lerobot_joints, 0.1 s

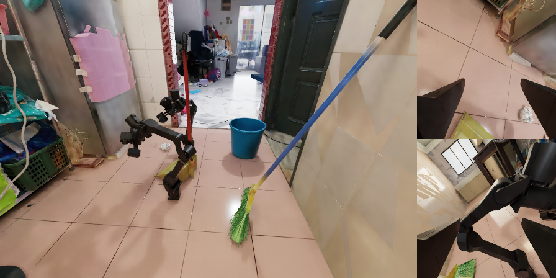R joints 80 60 74 -18 -3 36, 49 96 446, 12 99 -7, 79 -14 -59, 86. L joints -22 60 69 -55 -1 -45, 266 144 269, 65 -25 -72, 21 -85 49, 80. Camera -251 963 782, 6 -88 -47, -100 -7 0
{"right_j1.pos": 80.2, "right_j2.pos": 59.8, "right_j3.pos": 74.4, "right_j4.pos": -18.4, "right_j5.pos": -2.7, "right_j6.pos": 36.2, "right_grip.pos": 100, "left_j1.pos": -21.7, "left_j2.pos": 59.6, "left_j3.pos": 69.1, "left_j4.pos": -55.2, "left_j5.pos": -0.5, "left_j6.pos": -45.1, "left_grip.pos": 93}

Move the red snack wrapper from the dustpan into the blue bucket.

{"right_j1.pos": 79.8, "right_j2.pos": 59.9, "right_j3.pos": 74.1, "right_j4.pos": -18.8, "right_j5.pos": -3.3, "right_j6.pos": 37.0, "right_grip.pos": 100, "left_j1.pos": -21.7, "left_j2.pos": 59.6, "left_j3.pos": 69.1, "left_j4.pos": -55.2, "left_j5.pos": -0.5, "left_j6.pos": -45.1, "left_grip.pos": 93}
